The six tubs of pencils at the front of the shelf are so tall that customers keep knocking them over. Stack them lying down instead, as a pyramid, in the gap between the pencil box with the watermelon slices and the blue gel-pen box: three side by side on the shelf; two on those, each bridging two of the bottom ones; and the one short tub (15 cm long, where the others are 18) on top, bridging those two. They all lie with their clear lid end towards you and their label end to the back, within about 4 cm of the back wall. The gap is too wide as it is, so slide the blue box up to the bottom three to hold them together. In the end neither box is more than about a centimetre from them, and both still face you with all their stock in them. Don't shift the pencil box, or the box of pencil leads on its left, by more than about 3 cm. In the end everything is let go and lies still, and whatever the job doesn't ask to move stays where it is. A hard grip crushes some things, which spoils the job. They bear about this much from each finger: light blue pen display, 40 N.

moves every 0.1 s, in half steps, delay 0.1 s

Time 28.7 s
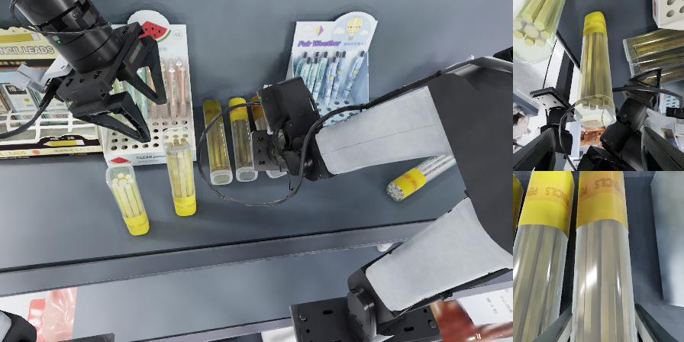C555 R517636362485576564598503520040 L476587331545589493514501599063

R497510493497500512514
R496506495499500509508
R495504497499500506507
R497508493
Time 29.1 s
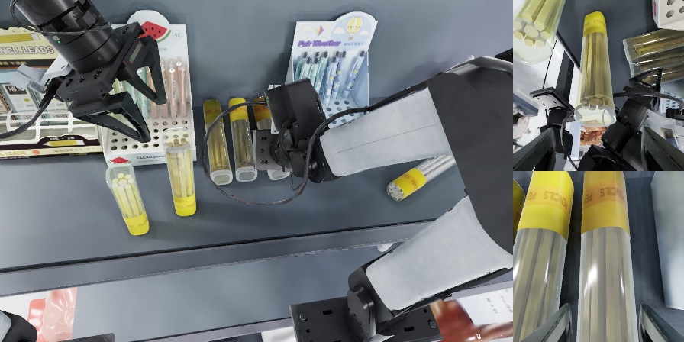C555 R517636362482575564598507520049 L475587331545589493514501599063

R499510490
R501510491
R503510492
R505486489
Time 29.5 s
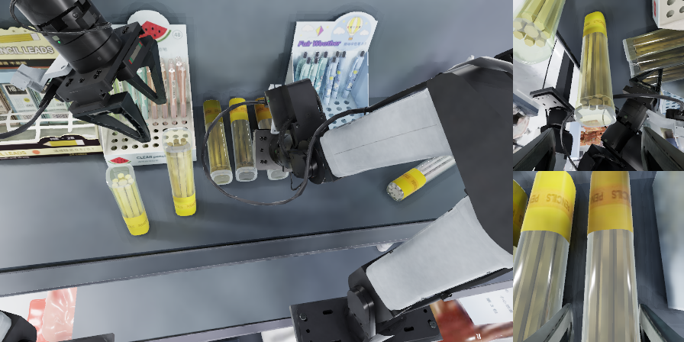C555 R517636362481574564598508519048 L475587331545589493514501599063

R506462487
R508434479
R511414479501500498500
R516402489505500496500
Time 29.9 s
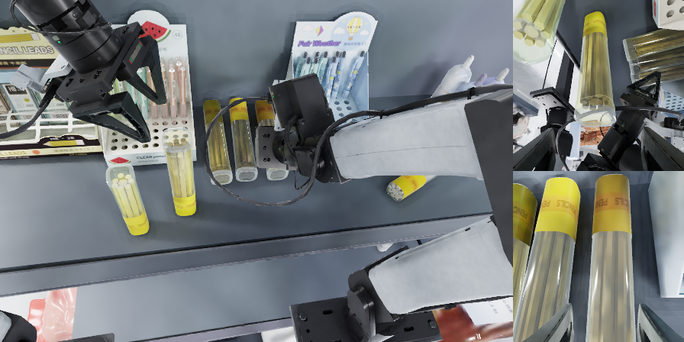C555 R518630360479573565598510519048 L475587331545589493514501599063

R527400498504502493500
R545428514506502487500
R558456524507502485500
R549484519503500483500
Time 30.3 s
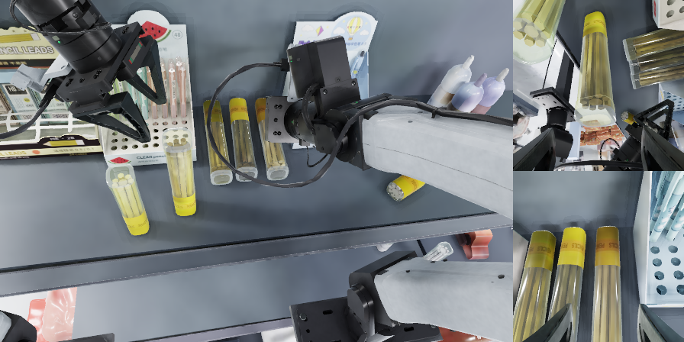C555 R521614362480568570598510518048 L475587331545589493514501599063

R532502520505496484477
R520506524510494487477
R515510528512494489488
R515512526511496490500
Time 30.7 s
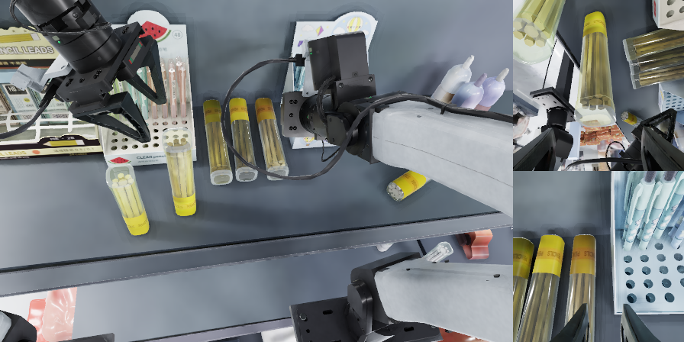C555 R528615365485568572598505517025 L475587331545589493514501599063

R504508524509496494500
R500504523508496495500
R496508521505496496500
R498510518505496496500
